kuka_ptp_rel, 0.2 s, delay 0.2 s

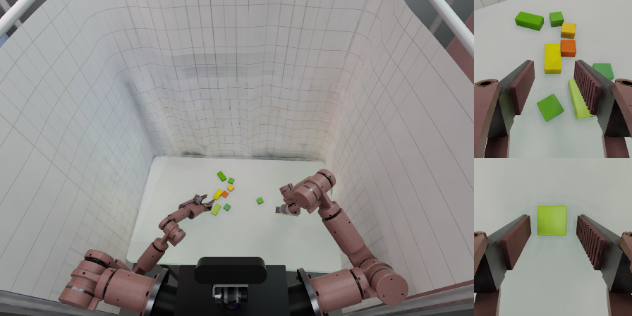R joints -145 -107 116 -99 107 20 120, 412 -257 21, 33 -5 -94, -17 -99 0, 47. L joints -84 -109 128 -116 21 66 -9, 461 134 77, 62 -44 -65, -57 -82 0, 42. Camera -132 -23 1340, 55 1 -83, 0 -100 -1

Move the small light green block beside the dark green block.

R: GRIP(16.2)
L: GRIP(43.1)
